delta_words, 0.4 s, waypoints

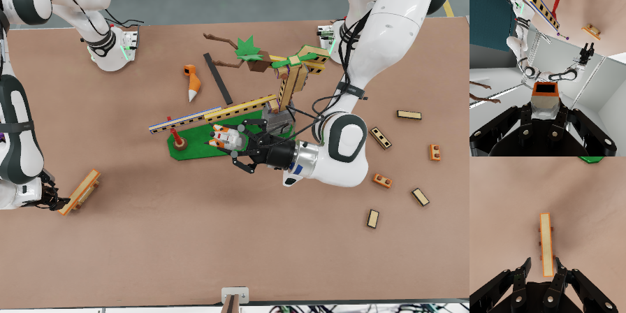R -622 944 204, 10 98 17, 81 2 -59, 57. L -39 630 280, -96 -13 23, -26 37 -89, 53. Camera 1046, -2 94 34, 100 2 0

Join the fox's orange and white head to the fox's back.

R right 4 down 24 near 8 tipnear 2 ccw 2 L right 0 tipaway 0 close 40
